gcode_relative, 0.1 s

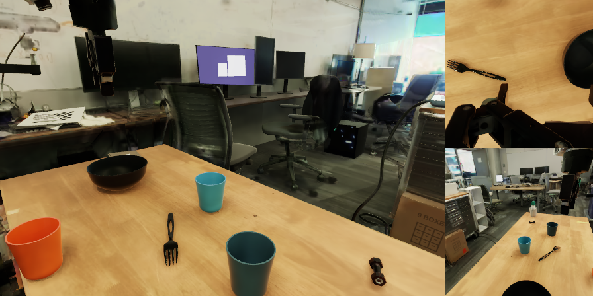R 436 75 302, 2 12 -99, 17 98 12, 84. Camera 265 -474 351, 64 71 -31, 75 -67 1

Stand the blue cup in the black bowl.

G91 G1 X8.4 Y-6.1 Z-7.4 A0.0 B0.0 C0.0 S43.5
